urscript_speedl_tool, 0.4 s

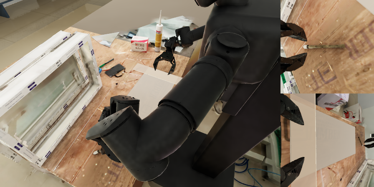R 144 779 863, -36 64 -68, -88 0 47, 95. L -190 747 316, -38 91 -18, 43 0 -90, 39. Camera 781, 0 75 66, 100 0 0

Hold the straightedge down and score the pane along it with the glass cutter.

speedl(in_tool([0.000, 0.000, 0.000, 0.00, 0.00, 0.00]), a=5) # right
rq_move(1) # right
speedl(in_tool([0.007, 0.000, 0.024, -0.02, 0.01, -0.03]), a=5) # left
rq_move(154) # left
